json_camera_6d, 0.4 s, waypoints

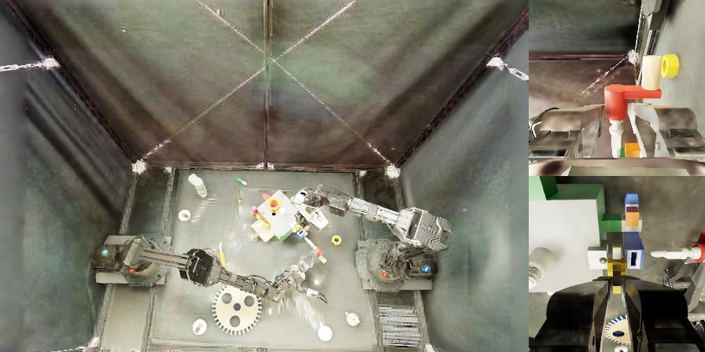R 135 183 1131, -19 58 79, 66 68 -34, 7. L 195 291 1143, 75 -60 30, -1 44 90, 21. Camera 1250, 1 -44 -90
{"right": {"position": [0.135, 0.183, 1.131], "rotation": [0.730, -0.455, 0.510, 0.656, 0.675, -0.336], "gripper": 0.007}, "left": {"position": [0.195, 0.291, 1.143], "rotation": [0.665, 0.673, -0.322, -0.008, 0.438, 0.899], "gripper": 0.021}}

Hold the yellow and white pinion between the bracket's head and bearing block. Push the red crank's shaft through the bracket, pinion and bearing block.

{"right": {"position": [0.136, 0.186, 1.135], "rotation": [0.724, -0.460, 0.514, 0.663, 0.669, -0.335], "gripper": 0.000}, "left": {"position": [0.195, 0.291, 1.143], "rotation": [0.664, 0.675, -0.321, -0.011, 0.438, 0.899], "gripper": 0.000}}
